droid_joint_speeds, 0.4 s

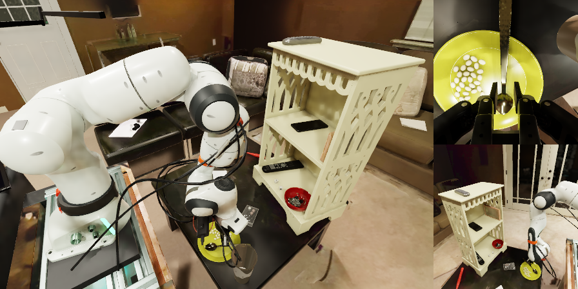R joints -16 72 4 -126 15 199 0, 358 -95 63, 0 -1 -100, -49 -87 1, 25. Camera 101 -499 915, 40 70 -59, 86 -51 -2

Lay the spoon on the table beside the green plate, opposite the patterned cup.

[0.01, 0.21, -0.01, 0.22, -0.01, -0.02, -0.07, 0.72]
